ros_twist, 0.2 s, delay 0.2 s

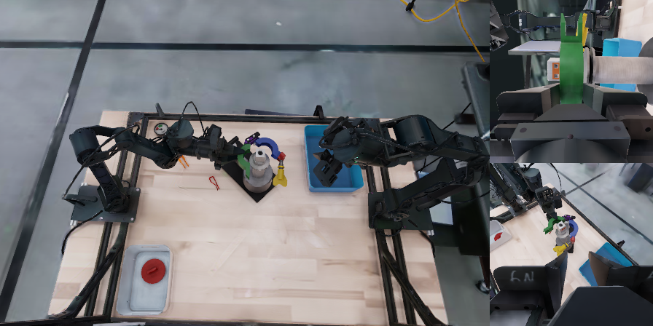R 53 -164 359, 42 48 -77, 77 -63 2, 32. L 120 44 195, -12 -99 0, -2 0 -100, 24. Camera -297 23 1031, 42 1 -91, 3 -100 1

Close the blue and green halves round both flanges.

right_twist: {linear: {x: 0.000, y: 0.000, z: 0.000}, angular: {x: 0.00, y: 0.00, z: 0.00}}
right_gripper: {position: 0.032}
left_twist: {linear: {x: 0.000, y: 0.000, z: -0.022}, angular: {x: 0.00, y: 0.00, z: 0.00}}
left_gripper: {position: 0.000}
